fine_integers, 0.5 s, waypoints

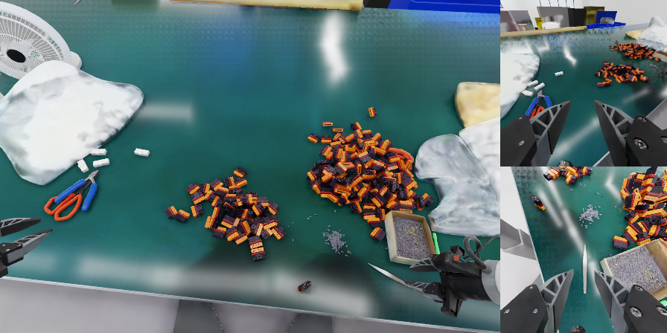R 264 -349 72, 20 42 -88, 91 -42 0, 34. L 254 493 199, 71 -43 -56, -51 -86 2, 38. Camera 98 28 724, 56 6 -82, 10 -100 0
26430,-34852,7233,-23743,-15234,-5931,3412,25353,49320,19874,24738,-6718,13073,3772

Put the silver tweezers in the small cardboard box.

26635,-34755,6412,-23739,-15230,-5931,2389,25341,49363,19809,24746,-6719,13051,3172
